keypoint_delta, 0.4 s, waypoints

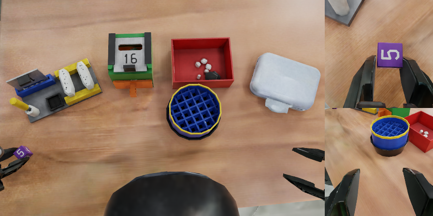R 250 533 28, -82 40 41, 48 10 87, 49. L -332 656 54, 50 73 46, 73 -7 -68, 26. Camera 689, 0 97 25, 100 0 0

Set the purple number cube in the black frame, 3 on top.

R500500499498499498503500505 L500495504481500522519496486
